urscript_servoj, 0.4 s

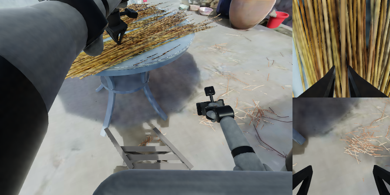R joints 5 15 -1 -97 0 41 0, 592 -282 -287, 73 -13 -67, 3 -97 23, 89. L joints -78 3 -38 -30 -18 52 -69, 692 193 38, 26 1 -97, -72 -67 -20, 18. Torso joints 320. Base. Camera 66 57 335, 69 0 -73, 1 -100 0
servoj([0.0807, 0.2687, -0.0128, -1.6905, 0.0014, 0.7131, -0.0021]) # right
rq_move(3) # right
servoj([-1.3553, 0.0601, -0.6575, -0.5217, -0.3118, 0.9125, -1.2115]) # left
rq_move(204) # left
set_torso([0.320])
set_base([0.000, 0.000, 0.0000])

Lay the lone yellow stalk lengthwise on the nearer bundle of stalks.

rq_move(1) # right
servoj([-1.5123, 0.1070, -0.9250, -0.4959, 0.0669, 0.9124, -1.2350]) # left
rq_move(169) # left
